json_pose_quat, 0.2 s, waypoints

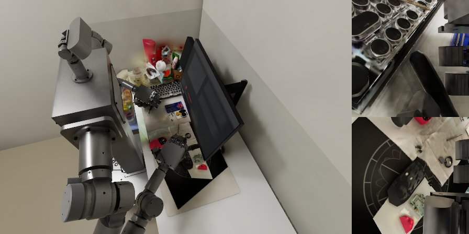R 267 -184 139, 7 28 -96, -96 -23 -14, 61, tips -61 -57 143, -75 -127 142, -51 -144 139, -6 -90 63. L 240 232 26, 16 6 -99, 90 -41 12, 17, tips -57 93 117, -58 118 115, -30 131 118, -11 105 32. Camera 181 -537 973, 16 55 -82, 96 -28 0
{"right": {"position": [0.267, -0.184, 0.139], "rotation": [0.133, -0.783, 0.605, 0.055], "gripper": 0.061, "thumb": [-0.061, -0.057, 0.143], "index": [-0.075, -0.127, 0.142], "middle": [-0.051, -0.144, 0.139], "ring": [-0.006, -0.090, 0.063]}, "left": {"position": [0.240, 0.232, 0.026], "rotation": [0.018, 0.836, 0.542, 0.081], "gripper": 0.017, "thumb": [-0.057, 0.093, 0.117], "index": [-0.058, 0.118, 0.115], "middle": [-0.030, 0.131, 0.118], "ring": [-0.011, 0.105, 0.032]}}

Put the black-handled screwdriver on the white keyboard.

{"right": {"position": [0.266, -0.183, 0.139], "rotation": [0.136, -0.782, 0.606, 0.057], "gripper": 0.062, "index": [-0.075, -0.125, 0.141], "middle": [-0.050, -0.143, 0.139], "ring": [-0.006, -0.090, 0.064]}, "left": {"position": [0.244, 0.230, 0.051], "rotation": [0.019, 0.840, 0.537, 0.081], "gripper": 0.016, "thumb": [-0.057, 0.093, 0.118]}}
